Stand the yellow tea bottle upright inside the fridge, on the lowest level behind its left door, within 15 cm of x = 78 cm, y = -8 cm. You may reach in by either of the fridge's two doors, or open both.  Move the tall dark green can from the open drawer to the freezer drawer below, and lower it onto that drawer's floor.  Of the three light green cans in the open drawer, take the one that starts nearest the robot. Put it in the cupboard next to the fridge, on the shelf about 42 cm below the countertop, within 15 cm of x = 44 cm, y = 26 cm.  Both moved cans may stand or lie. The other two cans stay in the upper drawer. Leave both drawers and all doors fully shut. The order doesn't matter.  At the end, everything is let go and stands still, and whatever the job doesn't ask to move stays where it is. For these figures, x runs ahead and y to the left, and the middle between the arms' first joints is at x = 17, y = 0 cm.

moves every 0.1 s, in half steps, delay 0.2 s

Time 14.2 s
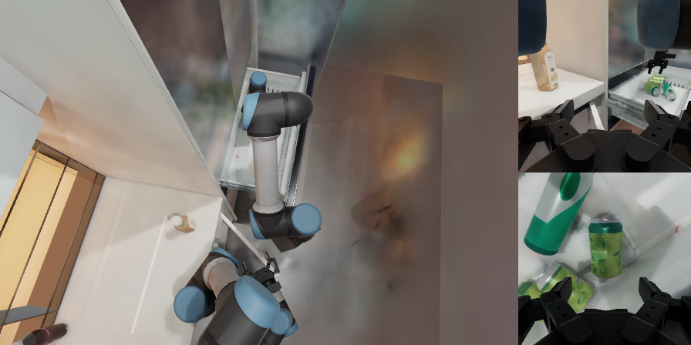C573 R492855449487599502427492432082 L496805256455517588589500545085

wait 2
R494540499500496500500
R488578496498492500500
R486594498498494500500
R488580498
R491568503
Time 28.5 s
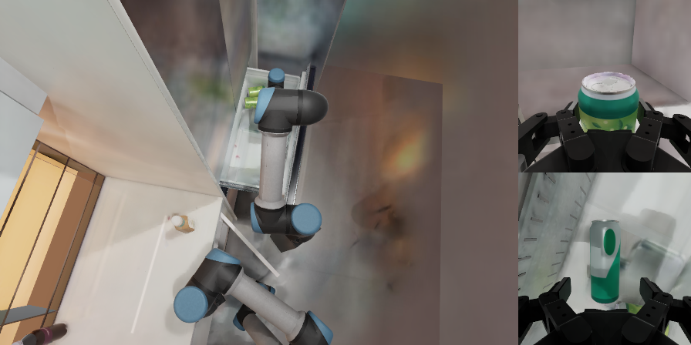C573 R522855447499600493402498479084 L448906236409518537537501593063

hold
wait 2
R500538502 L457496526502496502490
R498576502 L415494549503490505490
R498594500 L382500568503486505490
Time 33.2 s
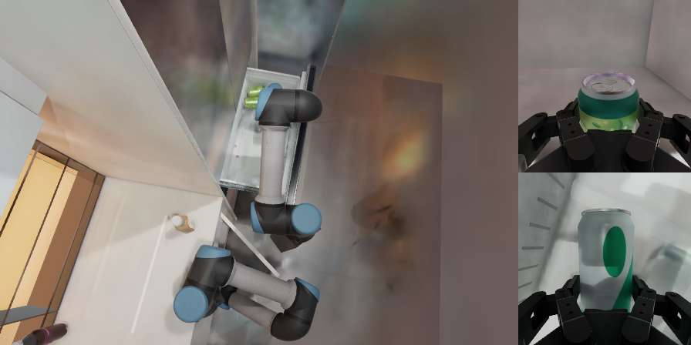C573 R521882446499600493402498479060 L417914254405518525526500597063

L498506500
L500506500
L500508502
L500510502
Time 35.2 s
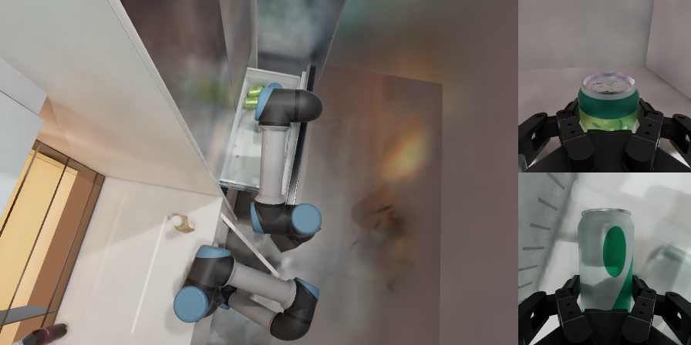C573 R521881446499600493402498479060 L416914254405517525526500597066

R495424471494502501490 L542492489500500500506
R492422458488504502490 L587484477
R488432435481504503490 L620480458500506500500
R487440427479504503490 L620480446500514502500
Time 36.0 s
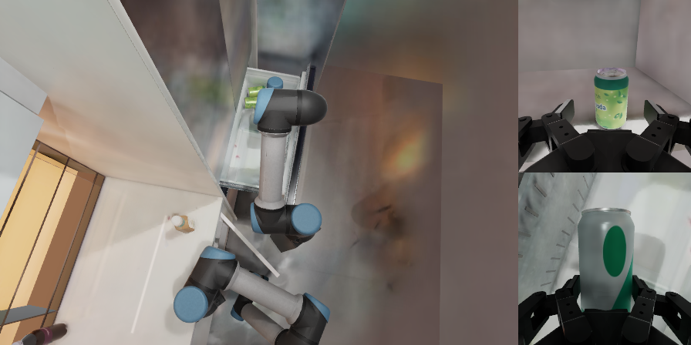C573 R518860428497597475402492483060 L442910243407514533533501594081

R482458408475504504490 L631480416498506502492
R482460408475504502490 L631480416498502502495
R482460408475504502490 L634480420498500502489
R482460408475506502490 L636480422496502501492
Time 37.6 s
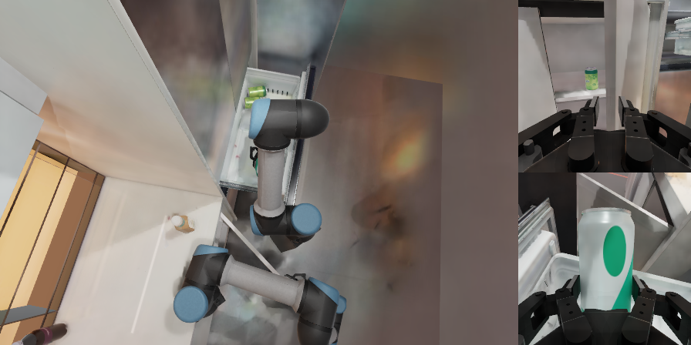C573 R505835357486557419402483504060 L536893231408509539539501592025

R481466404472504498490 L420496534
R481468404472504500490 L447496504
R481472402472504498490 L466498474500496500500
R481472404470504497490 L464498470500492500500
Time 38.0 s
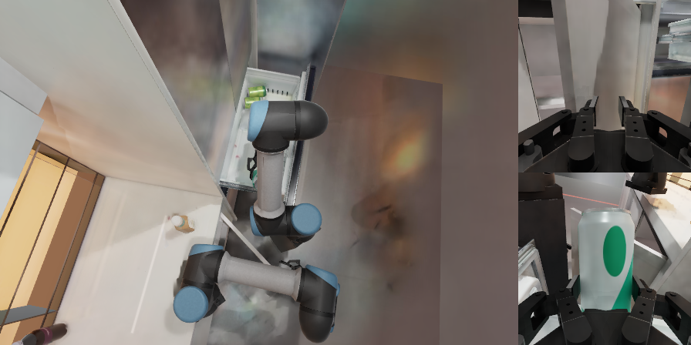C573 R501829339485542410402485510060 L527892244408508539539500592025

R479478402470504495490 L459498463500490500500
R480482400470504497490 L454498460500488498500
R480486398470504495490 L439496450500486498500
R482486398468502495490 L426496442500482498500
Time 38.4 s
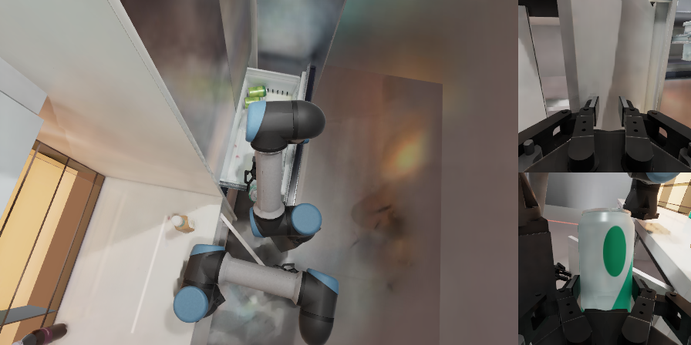C573 R498825322483525405402489515060 L520892239406507535535500594025

R481486402470502495490 L410496439500480500511
R483486404470502495490 L404498442500478500511
R484488410473502494490 L395498447500476500525
R485490415473502494490 L392496450500476498515
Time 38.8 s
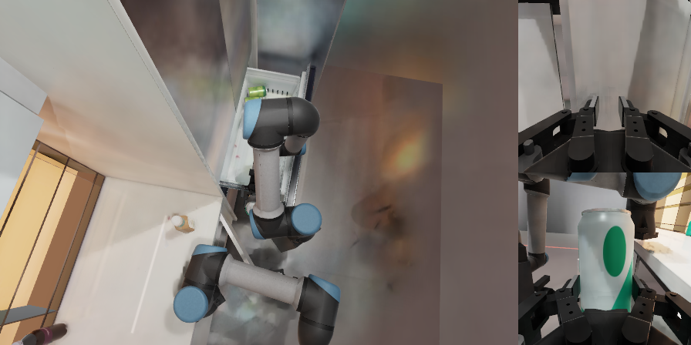C573 R494823304482507402402495518060 L505892229403507524524500597031

R490494448485502496490 L386496455500476498527
R496496477494502499490 L381496461500478498515
L373496470500478500525
L366498477500478500515
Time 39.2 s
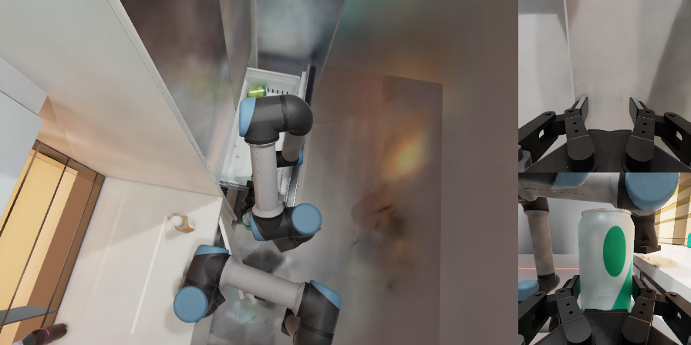C573 R492821291481494402402500519060 L484892220401508509509500600056

L375498486500478500522
L384498492500480500511
L409498500500482500508
L424498504500482500500
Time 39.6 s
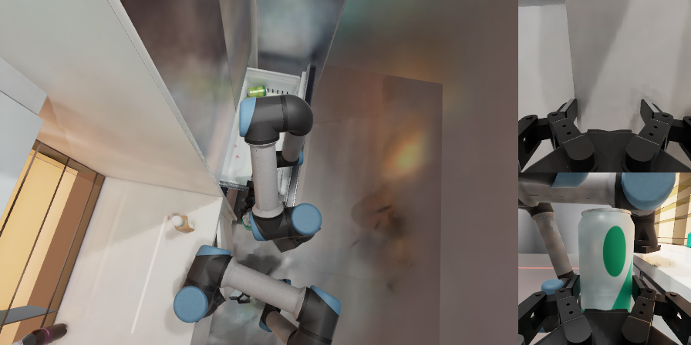C573 R492821291481494402402500519060 L461891216400508495495500600081

L442498507500484500500
L446498508500486500500
L454498507500490500500
L459498506500490500500
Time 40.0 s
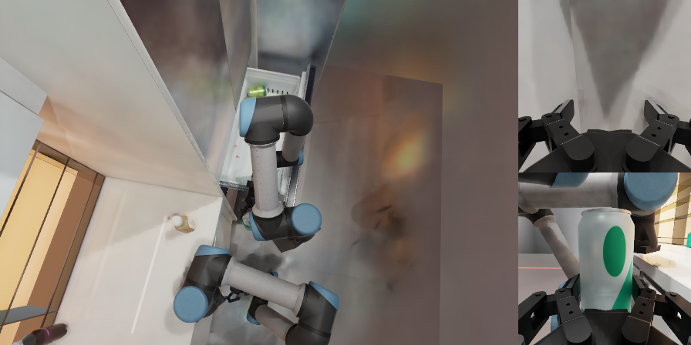C573 R492821291481494402402500520060 L448891216402508484484500599085

L467498505500492502500
L473498506502494502500
L481498503
L488498502
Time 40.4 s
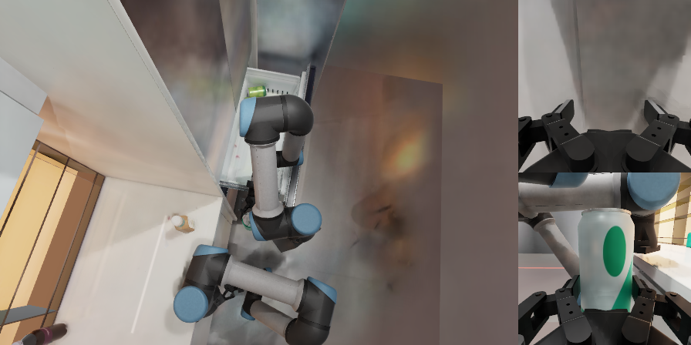C573 R492821291480494402402500520060 L441891217403508479479500598085

L492498501
L496498501
L538486514500502500500
L579476525500506500500
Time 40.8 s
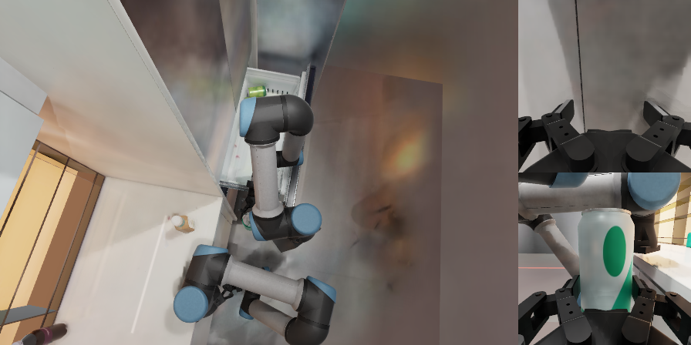C573 R492821291480494402402500520060 L440891218403508478478499598085

R498500488 L603434541496526497500
R494498475 L596400548497546495500
R494498465 L585370552495560493500
R494498465 L579368553495562493500
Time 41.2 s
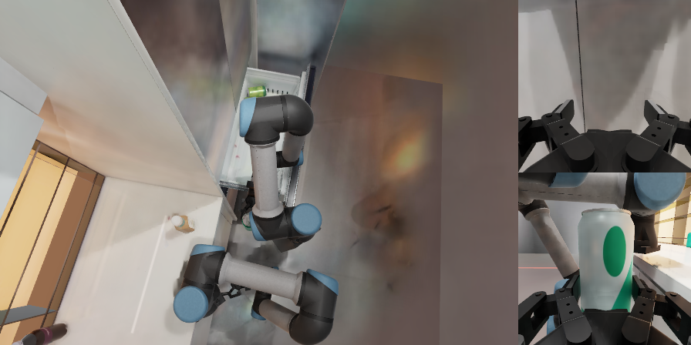C573 R492821290480494402402500520060 L452884223401508488487500599085

R494498465 L575366552495562495500
R494498465 L577366553497562495500
R494498465 L577364551497562495500
R493498467 L577364551497562495500
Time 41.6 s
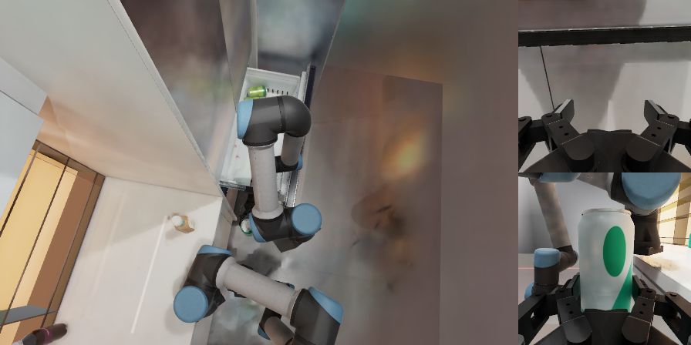C573 R491821284480494402402500520060 L467860232404511526526502596085

R494498465 L577364553497560495500
R494498465 L577366553497560495500
R494498463 L574366558497558495500
R494498465 L573366560499558496500
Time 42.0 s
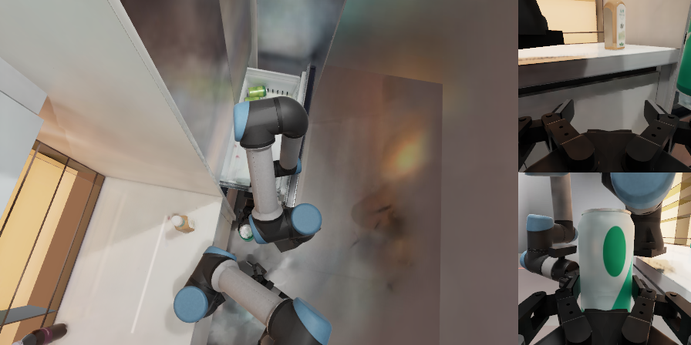C573 R489820278480494402402500520060 L481835242421514560561503579085

R494498465 L565376561499552496500
R494498465 L558386558501548496500
R496498475 L533432536500528498500
R500500488 L514472514500512498500
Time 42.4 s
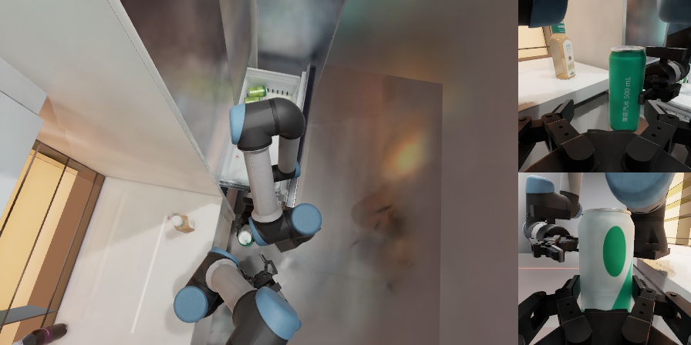C573 R488820271480495402402500520060 L494811253447516584585502553085

hold
hold
hold
hold
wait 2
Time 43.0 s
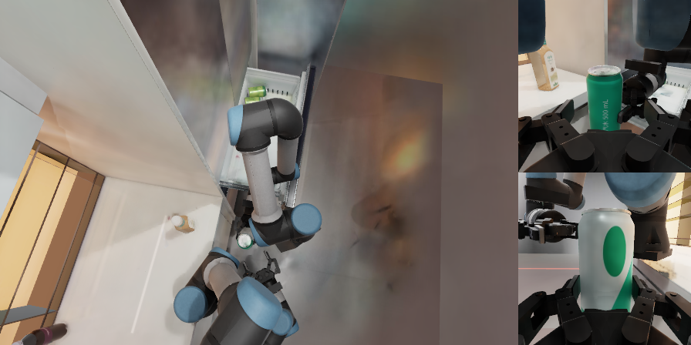C573 R488820269480494402402500520060 L497805256455517588589501545085

hold
L488504522
L475508543
L464510561
L464510561502500498500
L464510561
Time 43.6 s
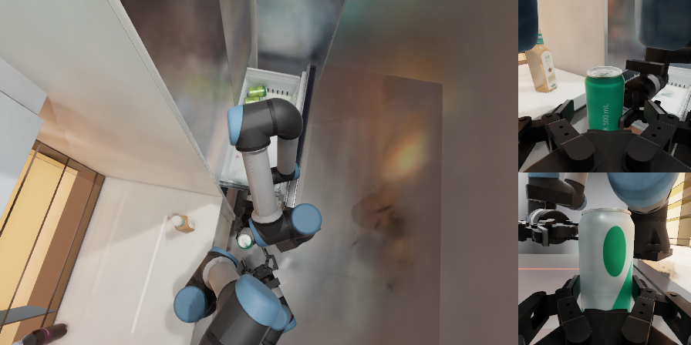C573 R488820269480494402402500520060 L494806260455517588589501545085

L466512559
L478508539502500500460
L489504517502500500460
L498500502500500500460
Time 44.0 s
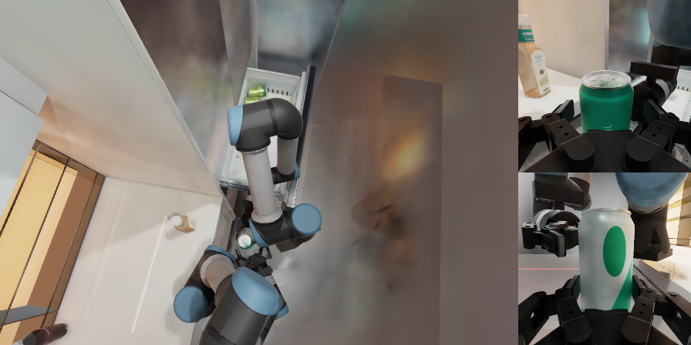C573 R488820269480494402402500520060 L488808271456516588589499545085

L498500500500498500460
L500500502500500500460
L500500502502500500460
L500500502500500500460
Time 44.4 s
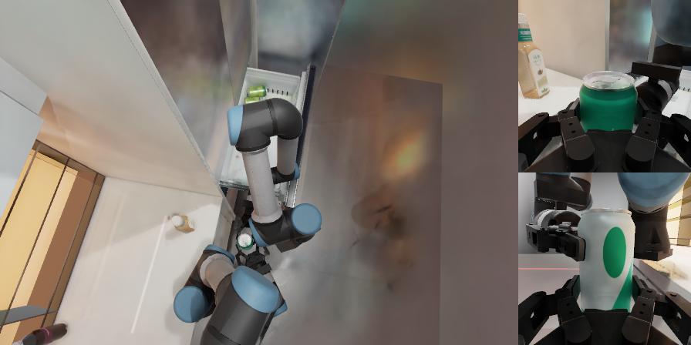C573 R488820269481494402402500520060 L487809272455516588589499545061

hold
hold
hold
hold
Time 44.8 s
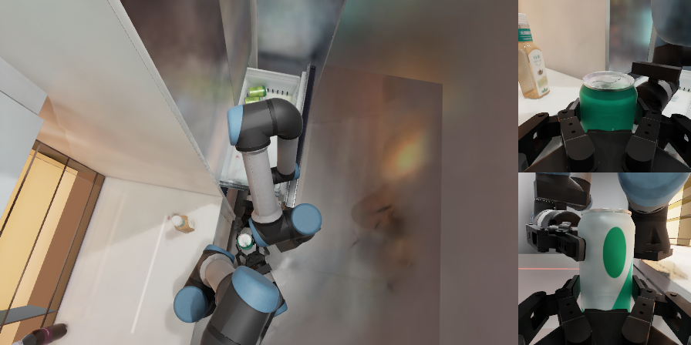C573 R488820269481494402402500520060 L487809272455516588589499545061

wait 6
R500500500500500500525
R500500500500500500525
R500500498498500500525
R500500500500500500519
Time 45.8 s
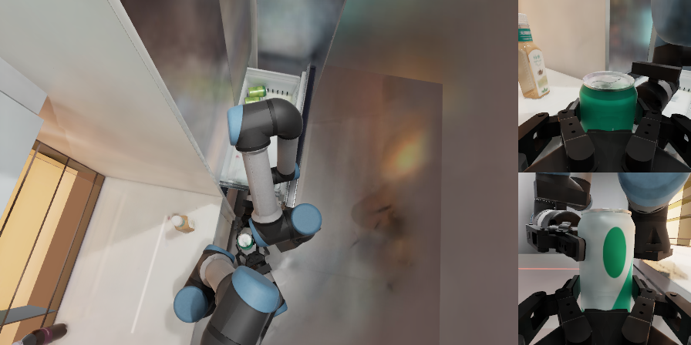C573 R488820269481494402402500520063 L487809272455516588589499545061

R500500500500500500508
hold
hold
hold
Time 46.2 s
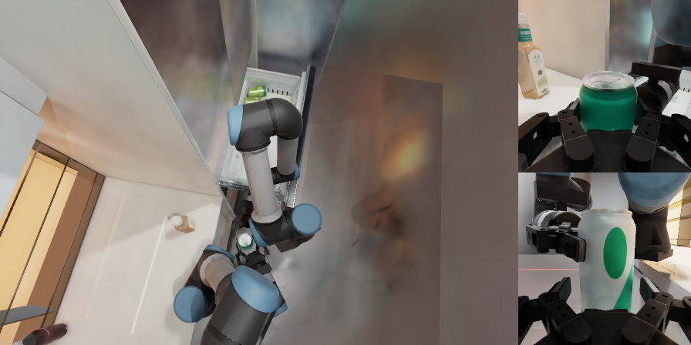C573 R488820269481494402402500519085 L487809272455516588589499545061

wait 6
R507502546
R516506590
R536504627506508499500
R548500631511516498500
R568496630519530493500
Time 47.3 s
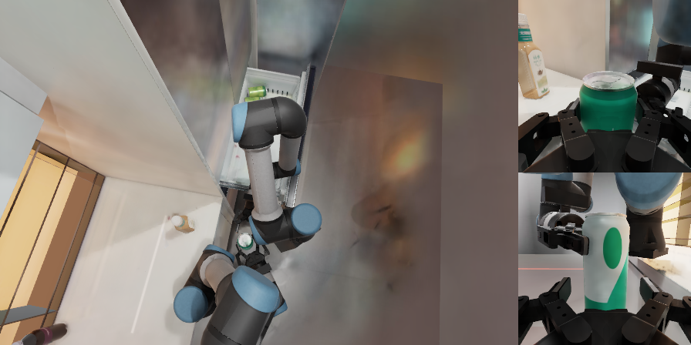C573 R490820279480494402402500520084 L487809272455516588589499545061

R581494626524538492500
R594496620526548488500
R597498617526550490500
R599504613522552489500
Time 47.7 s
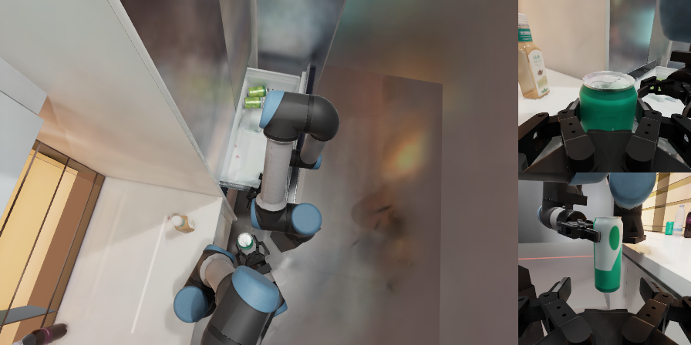C573 R502820303462507408408500538084 L487809272455516588589499545061

R602506611522552489500
R604512612518554489500
R606512612518554489500
R606518610516552488500
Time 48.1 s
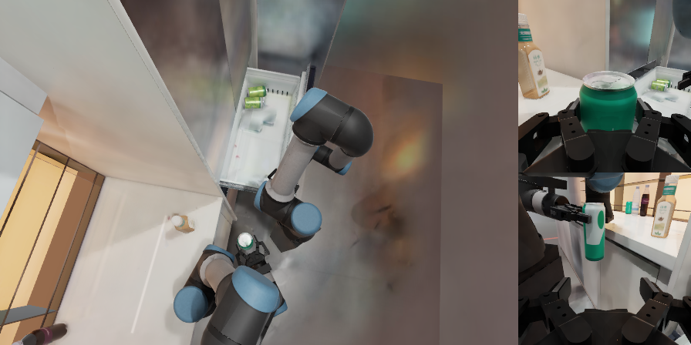C573 R521821323435523427425499566084 L487809272455516588589499545061

R608520610516552488500
R606530610514552486500
R604536610510554485500
R598548609505552483500
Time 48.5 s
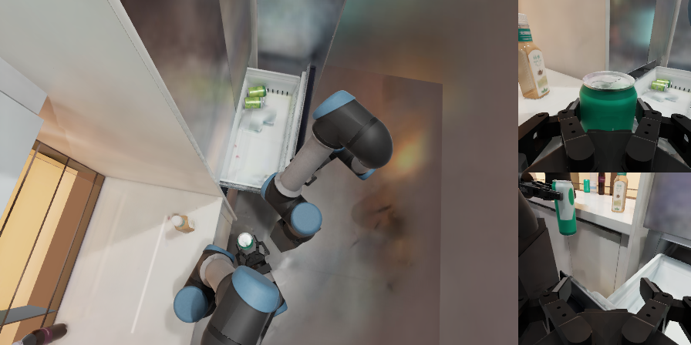C573 R540824344418535455451495587084 L487809272455516588589499545061

R594556608503552482500
R586570607499550482500
R580576606497550483500
R566588610492550485500
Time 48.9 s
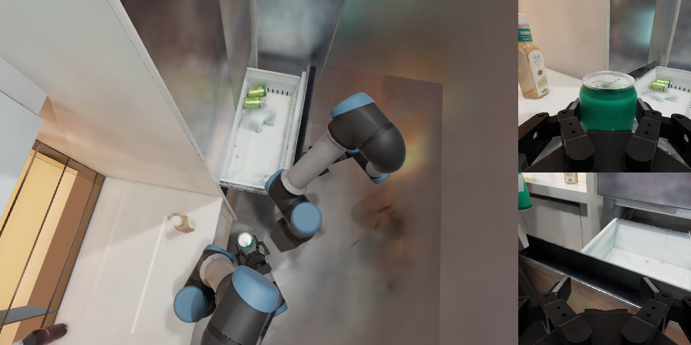C573 R558833364413546485481495598084 L487809272455516588589499545061

R553592612492550485500
R502576591494538489500
R454552570495524493500
R444524536498510498500
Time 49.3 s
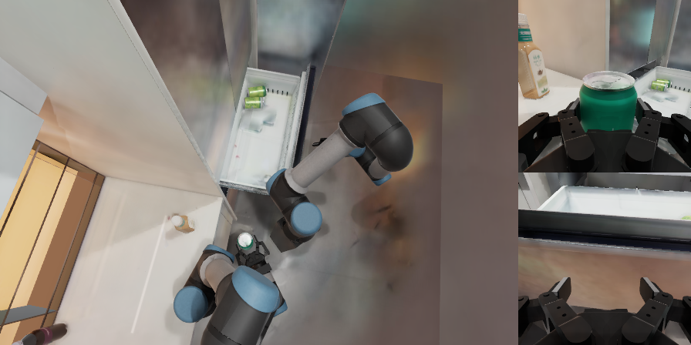C573 R570848384417555510512499599084 L487809272455516588589499545061

R465512517
R484502501
R482502501
R482502501
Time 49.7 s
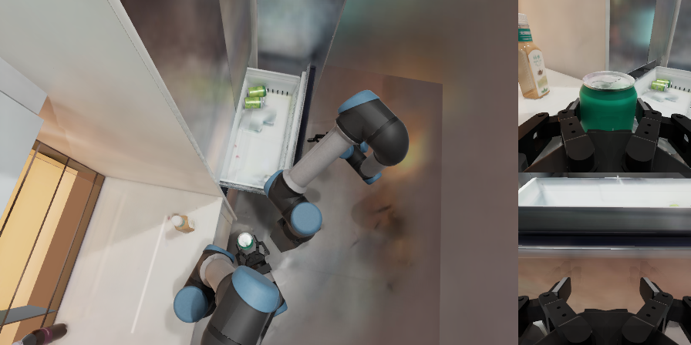C573 R563853391420558516519499598084 L487809272455516588589499545061

R482502501
R475502502
R467502503
R448502506
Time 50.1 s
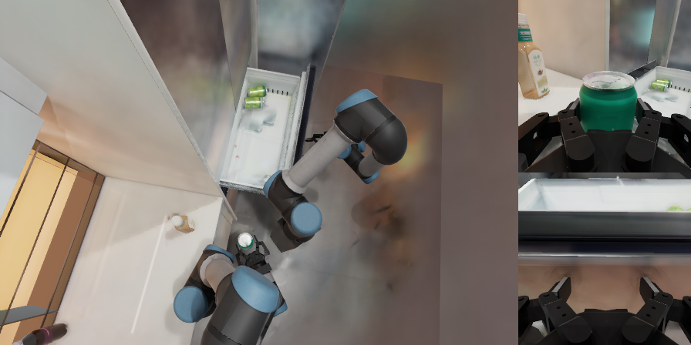C573 R560853392420558516519499598084 L487809272455516588589499545061

R436502510
R413502514
R398502516
R382502518
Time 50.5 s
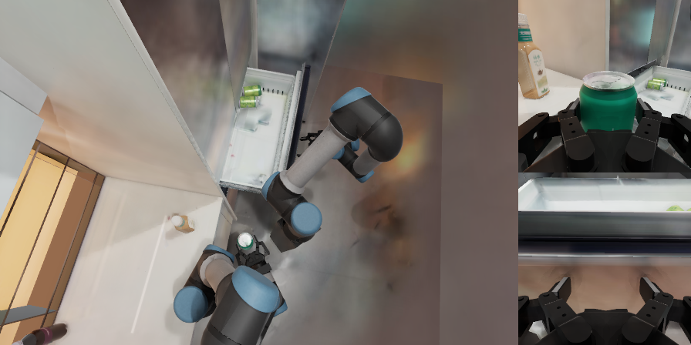C573 R552853393420558516519499598085 L487809272455516588589499545061

R377502519
R373502520
R373502520
R373502520
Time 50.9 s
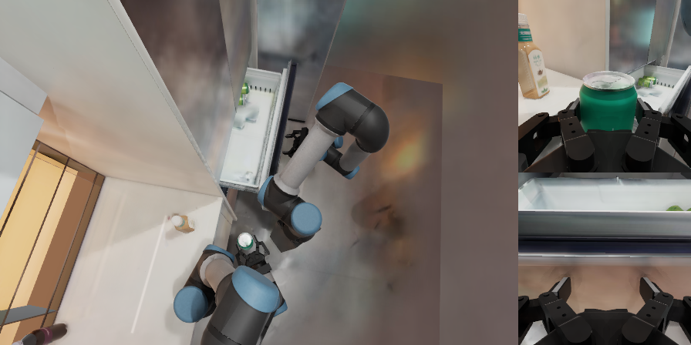C573 R532853398420558516519499598085 L487809272455516588589499545061

R374502518
R374502518
R374502518
R376502519
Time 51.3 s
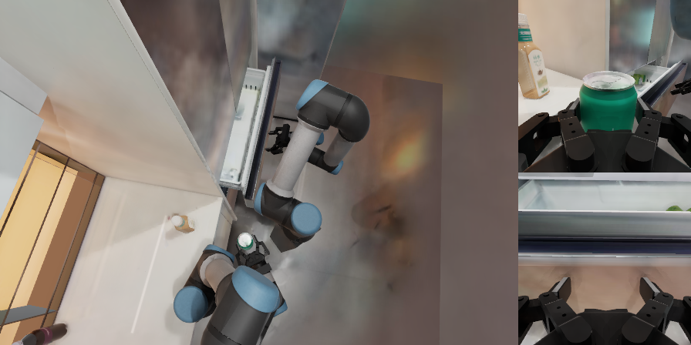C573 R509853402420558516519499598085 L487809272455516588589499545061

R377502519
R388502517
R398504514
R421504510
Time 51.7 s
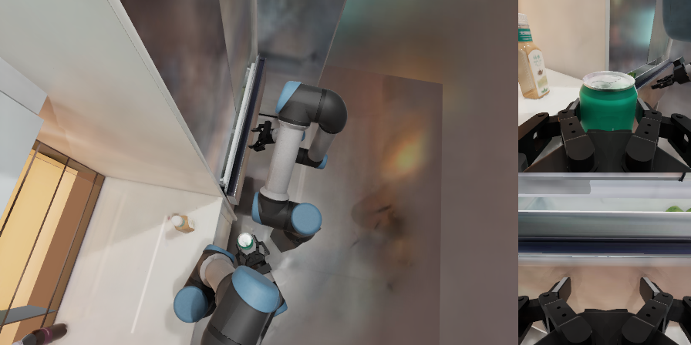C573 R487852406420558516520499598085 L487809272455516588589499545061

R436504508
R459504504
R471504502
R488504500
